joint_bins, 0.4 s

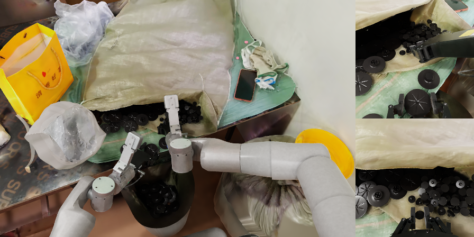R joints 55 21 -90 -81 96 -5 -61, 560 -78 51, 78 -4 -62, -11 -99 -7, 15. L joints -24 33 53 -88 -39 21 -4, 486 11 30, 59 -63 -51, -72 -69 2, 49. Camera 116 19 876, 48 -15 -87, -29 -96 0

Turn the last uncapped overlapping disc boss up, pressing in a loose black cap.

122 176 148 96 157 131 190 1 126 120 113 124 100 138 123 19
